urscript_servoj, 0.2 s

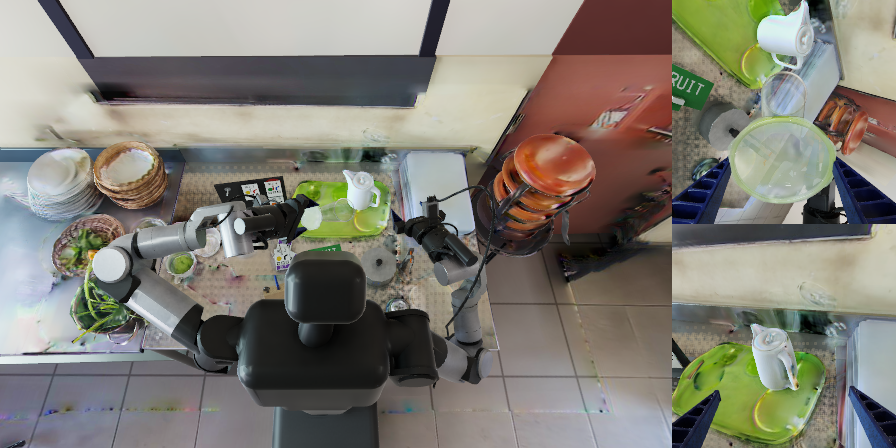R joints -2 -40 -29 -136 -65 63 -89, 442 -283 279, 89 36 -30, 34 -93 -12, 103. L joints -94 82 -50 -134 89 56 -48, 363 20 365, 51 -54 -67, 55 -40 74, 79. Camera -162 -31 1309, 47 -2 -88, -1 -100 2
servoj([-0.0357, -0.6898, -0.5047, -2.3692, -1.1266, 1.0942, -1.5515]) # right
rq_move(0) # right
servoj([-1.6366, 1.4364, -0.8789, -2.3464, 1.5609, 0.9854, -0.8401]) # left
rq_move(60) # left

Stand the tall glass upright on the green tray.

servoj([-0.1628, -0.7650, -0.4921, -2.2985, -1.2270, 1.1804, -1.4176]) # right
rq_move(11) # right
servoj([-1.4388, 1.5499, -0.8497, -2.4202, 1.3870, 0.7254, -0.8147]) # left
rq_move(106) # left
